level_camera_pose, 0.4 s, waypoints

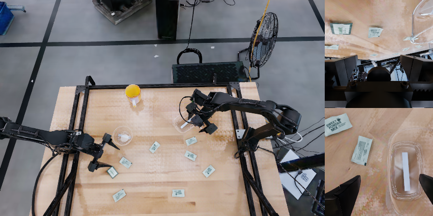R 160 922 312, -33 93 -18, -63 -7 77, 80. L -246 915 145, 77 59 -24, 41 -17 90, 80. Camera 996, -1 91 40, 100 1 0
R540731328467593482437493577080 L438729286577559476541483590080

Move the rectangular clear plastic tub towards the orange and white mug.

R540731328467592482437493577080 L430740274544575452572502569080
